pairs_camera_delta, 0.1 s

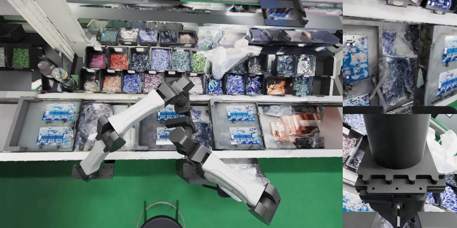R 92 24 745, 11 -79 61, 88 -20 -42, 9. L 89 5 751, 46 22 86, 88 -20 -42, 3. Camera 956, 6 -31 -95

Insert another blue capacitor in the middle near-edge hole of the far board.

R: position x=+0 y=+0 z=+0 grip=-9 | L: position x=+0 y=+0 z=+0 grip=-3
